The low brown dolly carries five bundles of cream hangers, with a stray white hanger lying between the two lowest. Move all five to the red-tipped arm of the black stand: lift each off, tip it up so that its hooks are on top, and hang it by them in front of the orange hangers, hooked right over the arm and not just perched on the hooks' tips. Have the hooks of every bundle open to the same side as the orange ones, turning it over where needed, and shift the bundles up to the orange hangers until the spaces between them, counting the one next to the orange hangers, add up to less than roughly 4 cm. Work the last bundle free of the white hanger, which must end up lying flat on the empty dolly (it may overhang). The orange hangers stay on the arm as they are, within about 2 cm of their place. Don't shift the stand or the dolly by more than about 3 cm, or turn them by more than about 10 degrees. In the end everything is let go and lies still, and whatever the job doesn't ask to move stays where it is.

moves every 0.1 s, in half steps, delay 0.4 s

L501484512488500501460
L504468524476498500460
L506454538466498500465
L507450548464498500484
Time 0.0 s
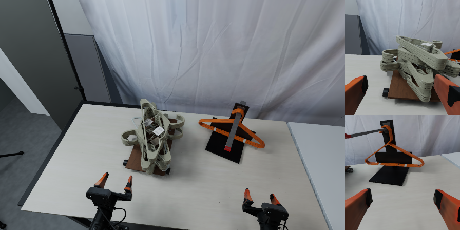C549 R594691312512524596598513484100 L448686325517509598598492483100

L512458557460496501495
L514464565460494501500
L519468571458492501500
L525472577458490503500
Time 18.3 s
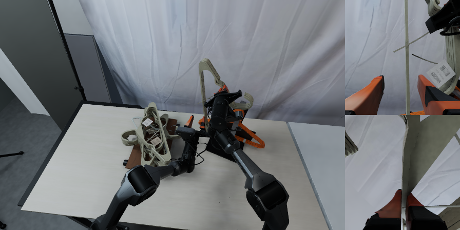C549 R561630403531498595429566524004 L531666389530475592589473463050

R461510448492494495497 L427512519474508506500
R458514437492494493497 L435512516478506505500
R455516429489492491497 L439512516480506505500
R469516448490496493497 L457506511486504503500
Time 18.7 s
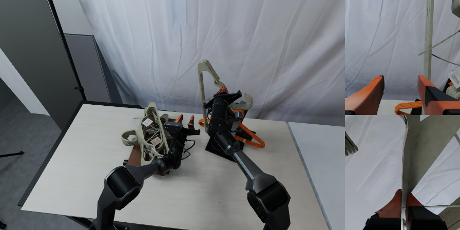C549 R558630400529499596429567522004 L517667392534491594588469465050

R471518448490494493497 L460504509486504503500
R468524442487492491497 L458504509486502503500
R465530430487492489497 L454506509484504505500
R472524446489494491497 L462502506488502503500
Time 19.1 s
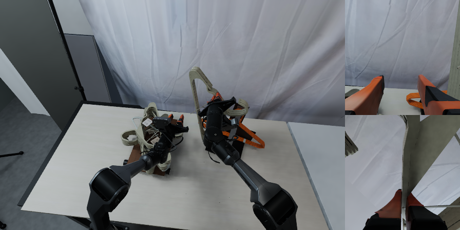C549 R549631389523502597431570515004 L507670395537504593589468467050

R472528446489492491497 L466502504486502503500
R472532440487492489497 L466502504486500505500
R469536430487492485497 L464502502484500505500
R476530445489494487497 L470496504488500503500
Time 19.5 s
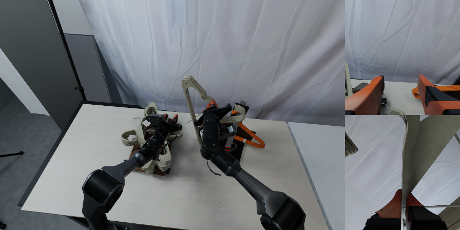C549 R543633379518505598433574508004 L500672396538513592589467468050

R482536445489492485497 L474490502488500503500
R486542437489492483497 L476486502488500503500
R487548427487492479497 L474482502486498505500
R490540444489494483497 L480482501490498503500
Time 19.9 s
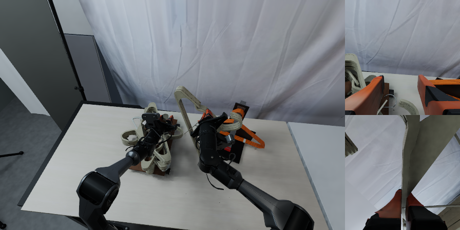C549 R537636369512509599437577501004 L495675396538523590590467471050

R501544446489492479497 L482482497490496505500
R508552441490492473497 L482482495488496505500
R514560433490490467497 L482482493484494507500
R520566435489490461497 L483482489482492507500
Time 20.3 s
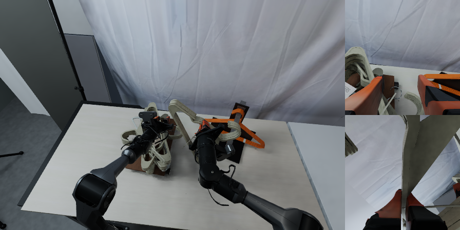C549 R534640358506512599443582493004 L491676396537532587591467474050

R524570440491490456497 L487484483481488509500
R523560454494492462497 L489484485485488509500
R524566462493492458497 L495486480487486511500
R526574464495492454497 L502486474485486511500
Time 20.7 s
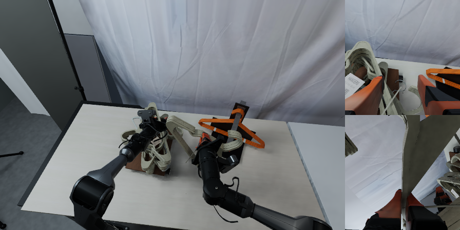C549 R536647347501516599455588486004 L489677394534543584593469479050

R520558475498494462497 L505484480488488507500
R521562479497494458497 L506486474489486509500
R521568479499494452497 L512490467487482513500
R521582481498492442497 L517498457485476515500
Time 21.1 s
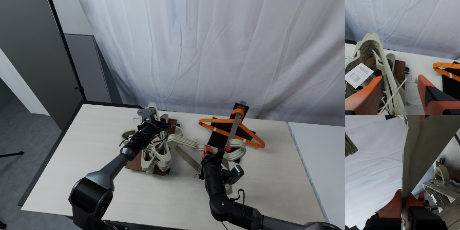C549 R539657339498520598473594480004 L488677391524554581596474489050

R519588485498492440497 L517504455485474517500
R516586495498494440497 L517516455485472517500
R510580501500496444497 L515520457485474515500
R510568505501498450497 L512516465489478513500
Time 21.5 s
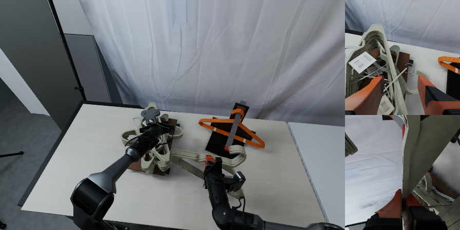C549 R541667335496522597493597477004 L490677385513562577598481499050

R509556509501498458497 L508512471491482511500
R511546513500500464497 L507508478493484508500
R511540513500500468497 L507506482494486506500
R513536513500500470497 L505504486496490504500
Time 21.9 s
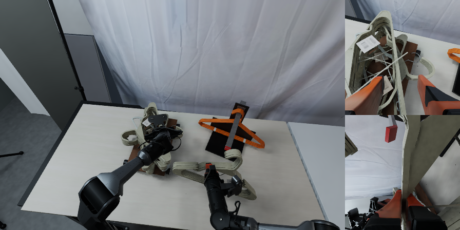C549 R542679335497525597517596476004 L493681377497569572599491513050

R513534511500500472497 L505502488498492504500
R513532511500500472497 L505502490498492504500
R513532511498502474497 L505502490498492504500
R515532511498502474497 L503502490498492504500
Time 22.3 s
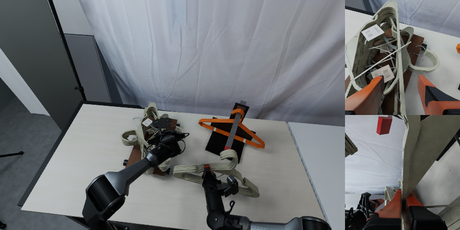C549 R542683336498525597526594476004 L494683374490572569598495520050

R515528509498502476497 L503500492498492502500
R514522507501502478497 L502496498
R516518505501502480497 L500494500
R516516503501502482497 L500494500
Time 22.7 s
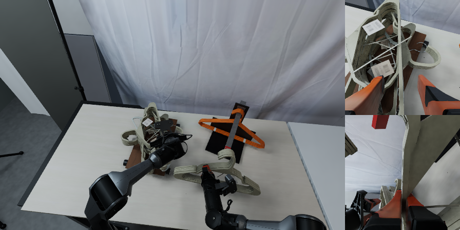C549 R541686337498526597532592476004 L496685371486573567597498523050

R518516503501502482497 L500494500
R518516503501502482497 L500494502
R514512503501502486497 L502494502
R510504501501502492497 L502496500
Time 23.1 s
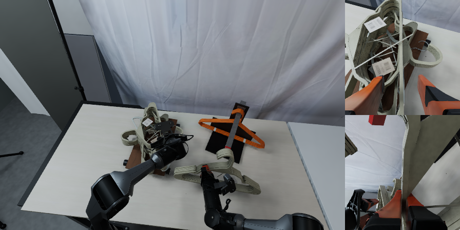C549 R541687338498526597534591476004 L496685371484573566597498525050

R506500502
R504498502
hold
hold
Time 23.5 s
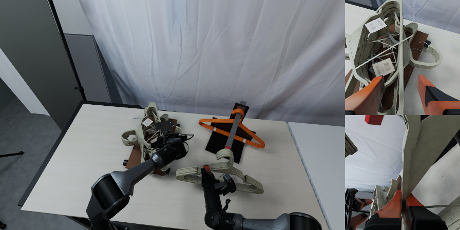C549 R543689338500527596540588476004 L496684371484573566597498526050

hold
hold
R508500530508508499497
R516500557518516499497
